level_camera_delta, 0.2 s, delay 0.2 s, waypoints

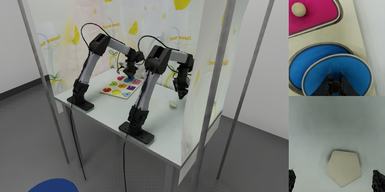R 217 704 1111, -6 100 4, 15 5 -99, 85. L -112 755 1432, -12 93 36, 66 -20 72, 10. Camera 787, 0 54 84, 100 0 0

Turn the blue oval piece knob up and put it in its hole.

R497511488495502502501 L497500502501499502490
